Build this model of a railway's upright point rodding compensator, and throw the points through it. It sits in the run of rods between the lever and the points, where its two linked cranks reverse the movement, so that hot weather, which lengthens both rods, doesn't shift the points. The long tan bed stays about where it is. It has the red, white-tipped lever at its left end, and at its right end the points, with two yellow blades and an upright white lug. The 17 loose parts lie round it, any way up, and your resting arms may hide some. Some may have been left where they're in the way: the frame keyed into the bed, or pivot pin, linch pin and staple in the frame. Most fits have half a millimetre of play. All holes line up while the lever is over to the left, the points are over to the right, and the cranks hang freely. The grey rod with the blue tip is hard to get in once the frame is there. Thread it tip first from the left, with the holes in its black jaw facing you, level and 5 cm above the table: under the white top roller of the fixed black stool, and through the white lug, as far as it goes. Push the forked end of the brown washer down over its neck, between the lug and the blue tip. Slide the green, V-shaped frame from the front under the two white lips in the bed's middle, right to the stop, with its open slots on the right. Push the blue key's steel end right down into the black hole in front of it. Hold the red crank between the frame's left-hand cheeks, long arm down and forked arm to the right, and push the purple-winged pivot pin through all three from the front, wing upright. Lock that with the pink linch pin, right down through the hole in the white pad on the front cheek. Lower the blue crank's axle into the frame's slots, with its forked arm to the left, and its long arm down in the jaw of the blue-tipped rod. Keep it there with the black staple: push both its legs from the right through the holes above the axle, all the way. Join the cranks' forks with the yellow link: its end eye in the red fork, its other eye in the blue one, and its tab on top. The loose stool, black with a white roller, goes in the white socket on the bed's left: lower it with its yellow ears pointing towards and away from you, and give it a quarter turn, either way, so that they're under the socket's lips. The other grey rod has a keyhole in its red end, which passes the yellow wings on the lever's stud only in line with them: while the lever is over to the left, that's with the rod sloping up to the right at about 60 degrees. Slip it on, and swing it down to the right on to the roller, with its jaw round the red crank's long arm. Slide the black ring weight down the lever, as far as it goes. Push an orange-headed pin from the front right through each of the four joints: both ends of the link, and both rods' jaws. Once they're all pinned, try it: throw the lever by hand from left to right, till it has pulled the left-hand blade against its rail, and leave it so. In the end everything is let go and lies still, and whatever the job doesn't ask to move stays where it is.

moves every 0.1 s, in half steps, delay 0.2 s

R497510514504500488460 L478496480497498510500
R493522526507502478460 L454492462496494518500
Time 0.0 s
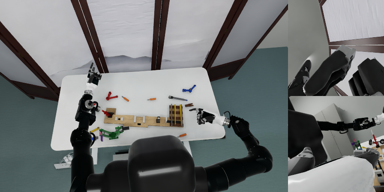C562 R574732342407469479467542585095e620692276 L418713419509421560468555577097e417712301

R492518531509502478460 L433496452497492520500
R491520529508502476469 L433498452495492521500
R491520533508502476484 L438494452494494524500
R492520531509500478500 L438494452496494523500
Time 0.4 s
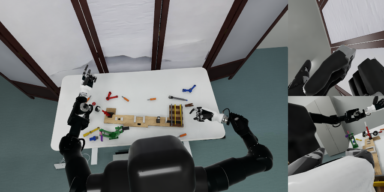C562 R572736347403484480475542587033e620691277 L411711412515424563460553575097e406713293

R490520531509500478500 L438494452496492523500
R488522530508502476500 L440496452494492524500
R488520530508502476500 L440494454496492523500
R489518529508500476500 L440494454496492523500
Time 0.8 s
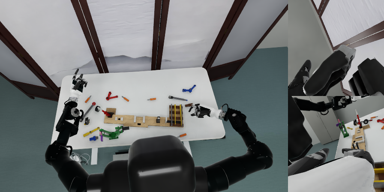C562 R571741353402503481484541590024e619689279 L400709403524429566449548571097e394710283

R490520531510500475500 L440494452493494522500
R488520530509500478500 L440494452495494521500
R488522530509502478500 L440494452496492523500
R486522533508502476500 L442492451494492524500
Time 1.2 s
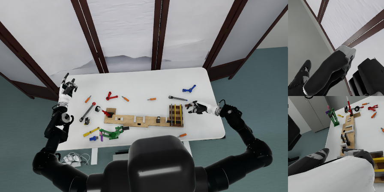C562 R569745359404522483492538592024e619688281 L389707394532435569439542567097e386704274

R487522528506500476500 L443492455493494522500
R485524535509500473500 L465496474497496514500
R484530542513502465500 L488500491
R478532544513500465500
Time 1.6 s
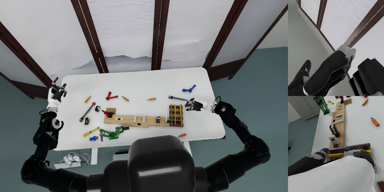C562 R568751367411544487502532595024e617689285 L377705385538443573430534563097e381698266

R476532545511500466500
R475532548513502465500
R472530546513500465500
R473532544511500466500
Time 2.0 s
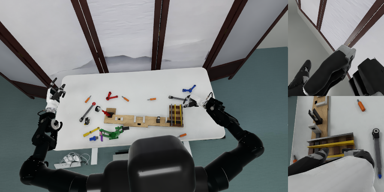C562 R565757375424565493511523597024e613691291 L378705385538443573430534563097e381697265

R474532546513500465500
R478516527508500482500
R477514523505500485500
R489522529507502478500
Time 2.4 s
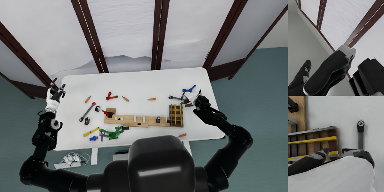C562 R561763383443582500516511598023e605695300 L378705385538443573430534563097e381697265

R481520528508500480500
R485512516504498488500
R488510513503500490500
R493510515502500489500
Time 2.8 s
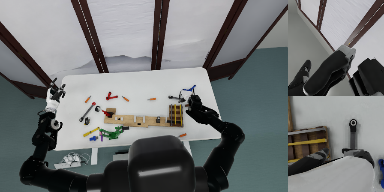C562 R559767388455589504519505598023e600697304 L378705385538443573430534563097e381697265

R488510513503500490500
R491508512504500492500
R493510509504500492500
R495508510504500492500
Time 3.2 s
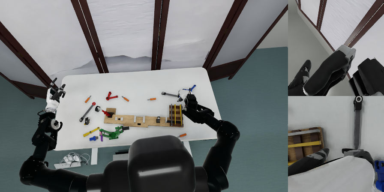C562 R558769390461592506519501598023e596699306 L378705385538443573430534563097e381697265

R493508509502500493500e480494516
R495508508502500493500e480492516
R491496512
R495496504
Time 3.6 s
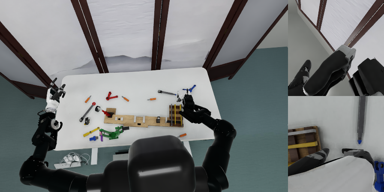C562 R558771392467594508520499598023e593699308 L378705385538443573430534563097e381697265

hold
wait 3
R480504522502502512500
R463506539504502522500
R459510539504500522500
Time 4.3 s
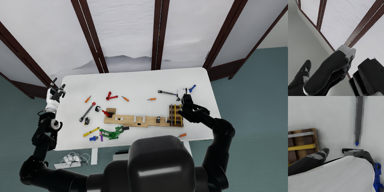C562 R556771395465593510520498598023e591699310 L378705385538443573430534563097e381697265

R475508520502500512500
R478506515501500508500
R477506519502500512500
R476506517502500512500
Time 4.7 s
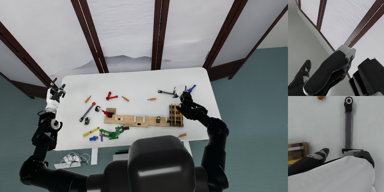C562 R551772400455589512521497598023e586702311 L378705385538443573430534563097e381697265

R481506513501502508500
R483504511501502508500
R484502510501500508500
R488504509
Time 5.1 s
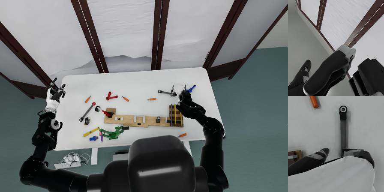C562 R548772403450586513521497598023e582704312 L378705385538443573430534563097e381697265

R488504509499500504500
R484502508500500506500
R488500507502500506500
R492500503
